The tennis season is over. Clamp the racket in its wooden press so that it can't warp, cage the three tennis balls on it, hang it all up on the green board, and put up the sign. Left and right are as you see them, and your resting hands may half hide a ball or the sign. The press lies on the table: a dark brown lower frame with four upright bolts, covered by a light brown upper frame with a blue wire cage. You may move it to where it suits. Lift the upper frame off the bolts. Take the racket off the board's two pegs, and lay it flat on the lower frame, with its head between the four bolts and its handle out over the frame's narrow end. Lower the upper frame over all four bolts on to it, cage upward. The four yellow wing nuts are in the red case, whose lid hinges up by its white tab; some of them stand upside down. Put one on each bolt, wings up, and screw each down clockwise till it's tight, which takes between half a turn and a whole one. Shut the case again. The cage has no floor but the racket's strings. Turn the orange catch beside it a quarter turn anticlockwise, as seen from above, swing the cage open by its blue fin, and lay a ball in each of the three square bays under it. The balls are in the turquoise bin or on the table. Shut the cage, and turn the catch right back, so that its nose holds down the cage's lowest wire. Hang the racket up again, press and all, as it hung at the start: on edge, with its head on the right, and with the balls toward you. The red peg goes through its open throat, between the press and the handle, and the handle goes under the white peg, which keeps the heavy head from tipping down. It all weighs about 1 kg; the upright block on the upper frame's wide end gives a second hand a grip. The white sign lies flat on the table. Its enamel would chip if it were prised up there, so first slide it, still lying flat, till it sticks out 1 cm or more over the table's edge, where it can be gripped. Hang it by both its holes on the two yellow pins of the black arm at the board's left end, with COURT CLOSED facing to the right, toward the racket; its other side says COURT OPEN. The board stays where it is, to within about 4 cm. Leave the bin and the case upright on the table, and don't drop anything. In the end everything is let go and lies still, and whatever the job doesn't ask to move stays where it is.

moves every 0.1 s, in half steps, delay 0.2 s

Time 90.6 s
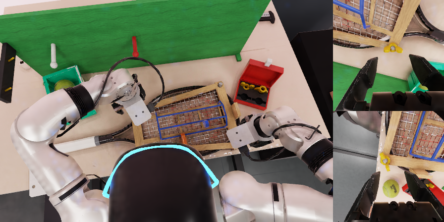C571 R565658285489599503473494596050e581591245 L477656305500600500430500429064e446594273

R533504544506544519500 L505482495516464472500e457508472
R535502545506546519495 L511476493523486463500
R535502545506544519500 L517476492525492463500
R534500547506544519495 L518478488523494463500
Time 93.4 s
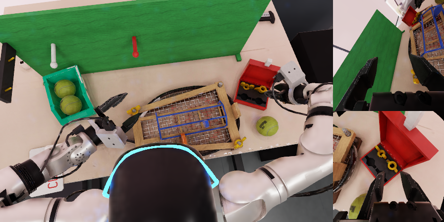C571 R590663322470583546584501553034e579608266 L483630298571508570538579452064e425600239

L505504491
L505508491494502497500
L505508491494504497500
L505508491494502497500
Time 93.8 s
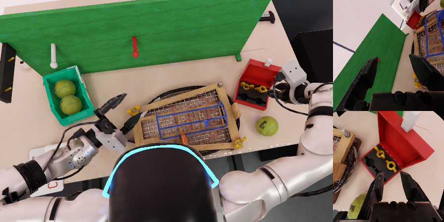C571 R591662322470583547585501553034e579608266 L484630298571504571541579455064e425601240

L505506493
L502504496
hold
hold
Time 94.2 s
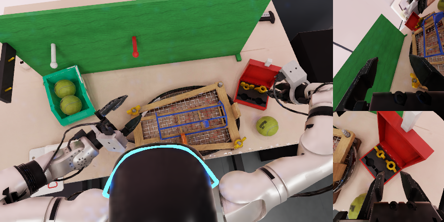C571 R591662322470583547585501553034e579609266 L484630297571505570541578452064e425601240

hold
R493518509498498498500
R488536517494496497500
R485546520494496497500
R496542516495498493500
R501528506497498494500
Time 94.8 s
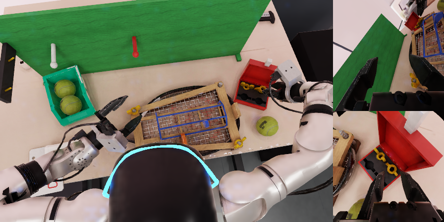C571 R588667325469583546584502554034e577611269 L484631297571505570541578452064e425601240

R500522500495498495500
R505514495
R503512494
R503508494496498498465
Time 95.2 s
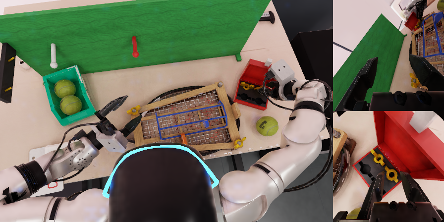C571 R587670327470584546584501554034e575615272 L484631297571505570541578452064e425601240

R501508494496498498465
R501508494496498498476
R499508494496498498477
R499508494496498498477
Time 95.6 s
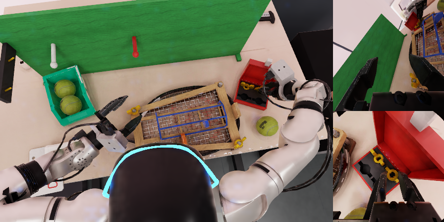C571 R588670327470584545584501554024e574615272 L484631297571505570541578452064e425601240

R499504494
R501502494
R501496494
R500492496
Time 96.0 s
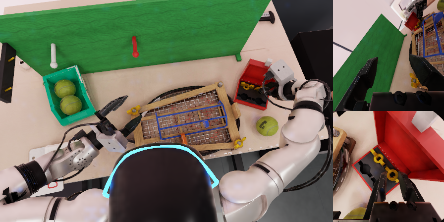C571 R587670327470584545584500555024e575615272 L484631297571505570541578452064e425601240

R500484498
R502476500
R496458487497500506490
R489444476495498511490
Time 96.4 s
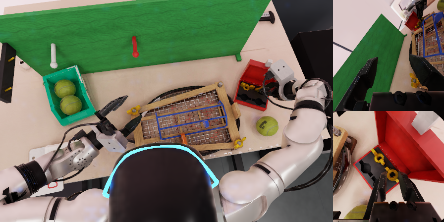C571 R587668326470585543584501555024e576612271 L484631297571505570541578452064e425601240

R466440451487494525490
R445444439481490536490
R433448439479490540490
R425448452481492542490
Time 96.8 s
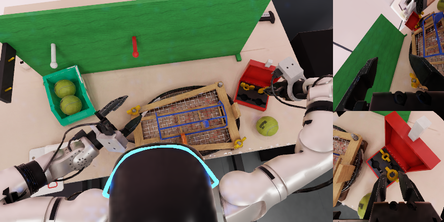C571 R586658318462585536582513555024e578606266 L484631297571505570541578452064e425601240

R441460472488494533490
R438464480488494533490
R427462485488492535490
R439466490490494529490
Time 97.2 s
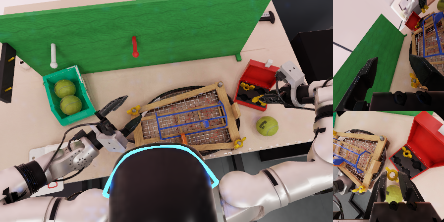C571 R576652310445580524575535556024e580601262 L484631297571505570541578452064e425601240

R434470498490492529490
R423470504488492533490
R425472507490492531490
R424474511490492531490
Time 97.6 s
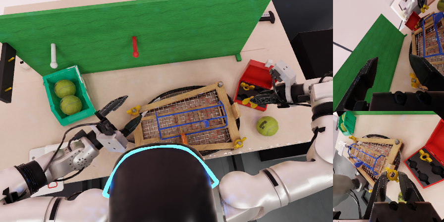C571 R565648309432572515566552555024e579601264 L484631297571505570541578452064e425601240

R420476514488492531490
R415476518488492531490
R419476518488494531490
R415476520488494531490
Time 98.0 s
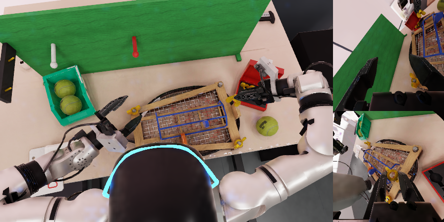C571 R552647310421561505555566552024e577604269 L484631297571505570541578452064e425601240

R413476521488494531490
R411474519488494533490
R413472517488494533490
R417470516488496533490
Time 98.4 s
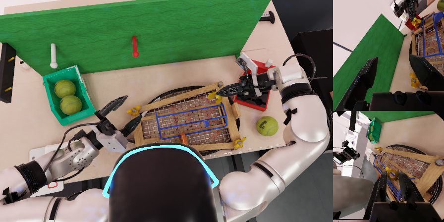C571 R536646312412547494540580545024e571608276 L484631297571505570541578452064e425601240

R416466512488496533490
R413464505486494534490
R417464504488494533490
R419462500486496532490
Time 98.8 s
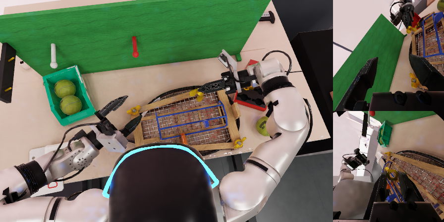C571 R524644313407534488527588538024e566611281 L484631297571505570541578452064e425601240

R418458496486496534490
R424460493486496532490
R427458487486496534490
R430456483484496534490
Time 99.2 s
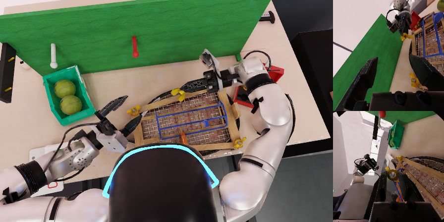C571 R511641312403518483512595529024e561615284 L484631297571505570541578452064e425601240

R432454479486496534490
R451458486493496525490
R461460487495496522490
R464462485495496522490e492528497
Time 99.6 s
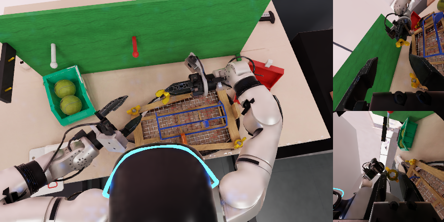C571 R501638309402503481499598520024e558619285 L484631297571505570541578452064e425601240

R464462483493496521490e493534495
R471462486496498518490
R479462491500498514490
R479464489500496516490
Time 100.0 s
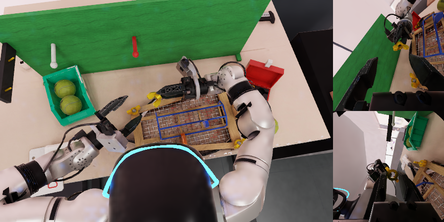C571 R496636307402495480492599515024e557623284 L484631297571505570541578452064e425601240

R479466489500496518490
R479468491498498516490
R479466491498498516490e488522497
R483466492500498516490e488522497
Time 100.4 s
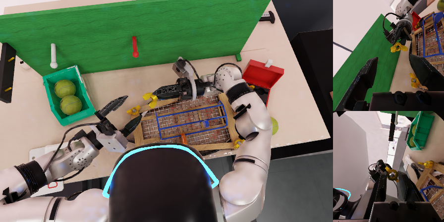C571 R494635305402492480489599513024e556625283 L484631297571505570541578452064e425601240

R491470495502498512490
R498476500505498507490
R496478498505496507490
R496478498503498506490
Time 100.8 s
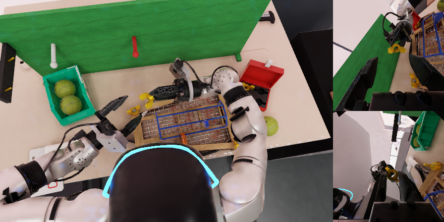C571 R492633305403488480485598511024e555628283 L484631297571505570541578452064e425601240

R494478497503498506490
R496478498503498508490
R498488498
R498492498
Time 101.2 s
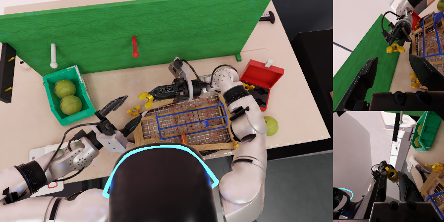C571 R492632305403486479484598512024e555628283 L484631297571505570541578452064e425601240

hold
hold
hold
hold
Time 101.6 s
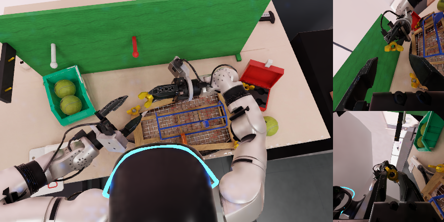C571 R492631304403485479482598512024e555628283 L484631297571505570541578452064e425601240

L513502508502498502500
L525502513502496502500
L528500518501494504500
L514498514502494502500
L510498513
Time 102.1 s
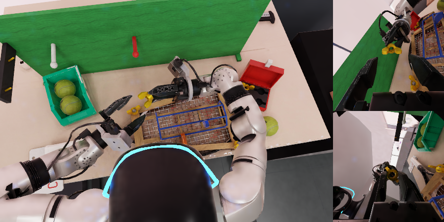C571 R491631304403485479482598513024e555628283 L488631299570506571541578453064e425602244

L510496513
L512496514
L510496515
L510496515
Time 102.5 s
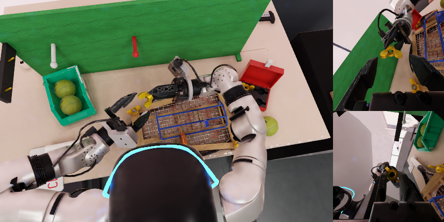C571 R491631304403485479482598513024e555628283 L490632300570506571541578453064e426604247

L506494515
L504494513
L503494510
L503494506
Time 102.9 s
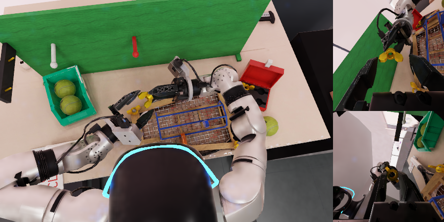C571 R491631304403485479482598513024e555628283 L492632302570506571541578453064e426604249

L499492506
L500492504504500500460
L500492504504500500460
L502494502502500502460
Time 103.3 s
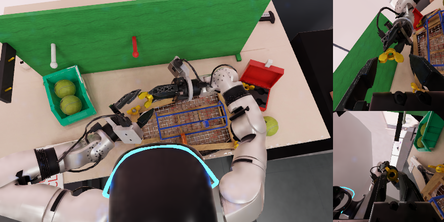C571 R491631304403485479482598512024e555628283 L491632303569506572542578454048e427604250

L504498500500502502460
L504498499500502500460
L502500498500502500460
hold
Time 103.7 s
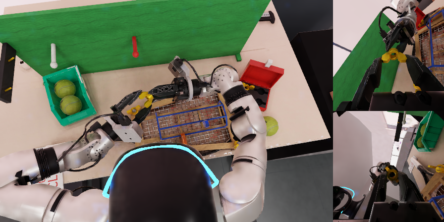C571 R492631305403485479482597513024e555628283 L491631303569506573542579455045e427604250

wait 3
R500500500500500498519
R500500500500500498519
R500498500500500500515
R502496502 L496498503
L496498503
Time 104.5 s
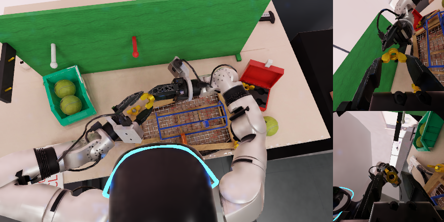C571 R491631304403486479483598513041e555628283 L492632302570507571540578453045e427604250

L496500503
hold
R530506506
R559510511
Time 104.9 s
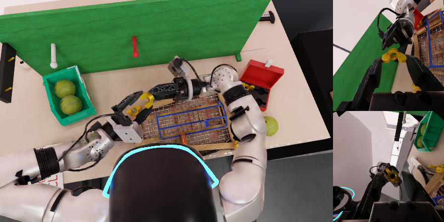C571 R492630305404484479481597513041e556627283 L492631303570506571541579454045e427604250

R557518511
R559518499504504484500 L487500488502500502490
R568514490507510475500 L475500475501502504490
R568508484509510473500 L476500467500506504490
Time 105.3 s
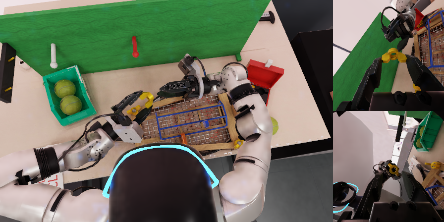C571 R501631306403486480483598513041e560624282 L491631303569506572541579455045e426604248

R566500490509510475494 L492506471501516510490
R569502495509510473494 L505510476504524517490
R563506498507512475500 L506512485506522519490
R564514506507512473500 L504512486507522521490
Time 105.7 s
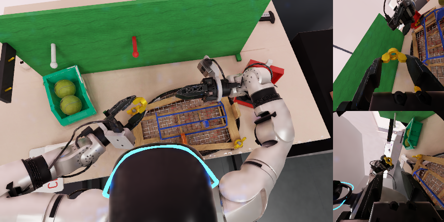C571 R514632305401504487501598520037e569620277 L488632298573509568533582454045e425602243

R571520515506514468500 L504512486507524523490
R564522516506514470500 L501510490506520519490
R566530522504516470500 L501508490508522519490
R571532529504518468500 L501510488507524523490
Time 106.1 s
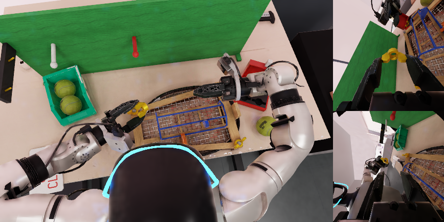C571 R525633307402520495518595524036e573615273 L488634296580516558516587454045e426601242

R565528528504518468500 L501508490508520519490
R564534532502520468495 L499508490507520521490
R566536538502522466495 L499510490509522523490
R560536536502518468500e493478509 L501506492508520519490
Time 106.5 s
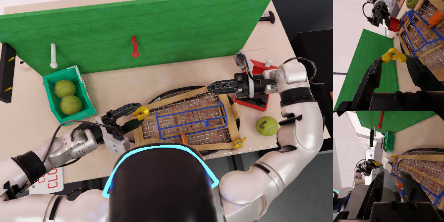C571 R535636312407536506536590525033e574610273 L489636294585525547497591458046e426600243

R560540536500520468500e488482515 L501510492507522521490
R565544540499524464500 L501510488507526523490
R555538531498520471500 L501508492508520519490
R554542533498520468500 L501508490508520519490
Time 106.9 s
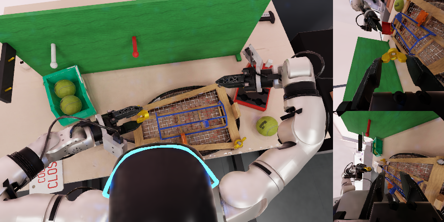C571 R543640319415551516553582523032e572608276 L489638292587534536479591464045e426600243

R562544538499526464500 L501510488509524523490
R565546544502530456495 L502512486510530530490
R567548541500532454495 L500514488510530530490
R560544534502532456500 L500514488510530530490
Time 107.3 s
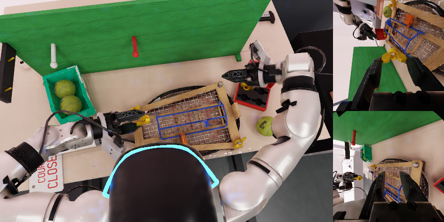C571 R551647326430566528571569515029e569608278 L489640289585546525461588473045e426599246

R553540531501532458500 L498512488512530530490
R545534524503532462500 L500512488512532530490
R540530519503530464500 L500512488512532530490
R533524512504530466500 L498512488510530532490
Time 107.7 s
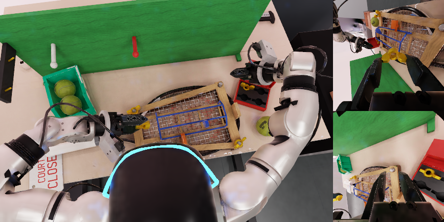C571 R559654331453580538587550502027e570609278 L489642286580558514443581487045e427599248

R533518510506530465500 L498512488512530532490
R528510505508530465500 L500512488510530530490e507504523
R524502505510530465500 L497512490512530530490e507504523
R523504495510532467500 L499510490512530530490
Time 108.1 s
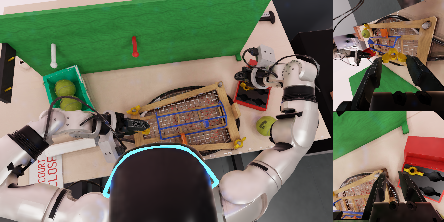C571 R566661331483588545595526485027e573617273 L489646283568574502426567507045e429598253

R523502491510532467500 L497508492514530530490
R524498485512532465500 L500510488512530530490
R536490482513534461500 L498510488510530530490
R528490487509524473500 L500510488510530530490
